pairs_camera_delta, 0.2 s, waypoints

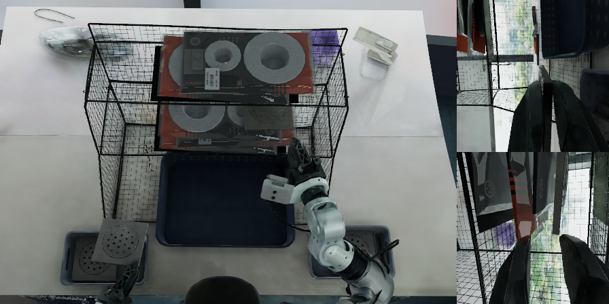R 127 -10 940, -26 -79 56, 6 -59 -80, 25. L -195 242 1002, 42 -75 51, -5 54 84, 9. Camera 1147, 1 -39 -92

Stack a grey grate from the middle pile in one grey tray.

R: position x=+1 y=-9 z=-10 rotation rx=+2.4 ry=+0.1 rz=+0.4 grip=+1 | L: position x=-30 y=+26 z=+14 rotation rx=-5.8 ry=-1.1 rz=-3.9 grip=-9
